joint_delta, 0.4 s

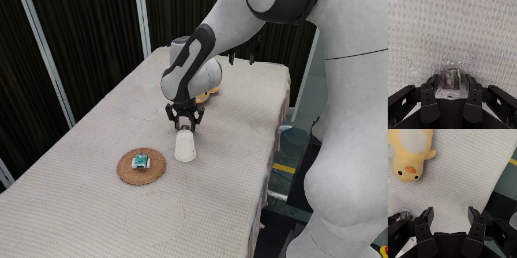R joints -5 -28 6 -157 3 129 18, 364 -244 225, 0 -1 -100, -90 -43 1, 58. L joints -39 31 7 -120 -7 150 5, 494 -56 22, 0 0 -100, -97 -23 0, 45. Camera 147 643 692, 31 -69 -66, -91 -41 1

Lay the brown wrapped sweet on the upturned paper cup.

R500500500500500500500499 L500499500501500499501455
